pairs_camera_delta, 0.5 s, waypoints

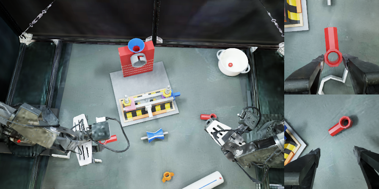R 263 114 860, -5 -29 96, 77 60 22, 51. L -137 158 800, 47 21 85, 22 91 -35, 27. Camera 943, 0 -36 -93

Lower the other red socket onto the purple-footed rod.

R: position x=+8 y=-24 z=+23 rotation rx=-20.0 ry=+3.0 rz=+30.1 grip=-1 | L: position x=+0 y=+0 z=+0 rotation rx=+0.0 ry=-0.1 rz=+0.0 grip=-27
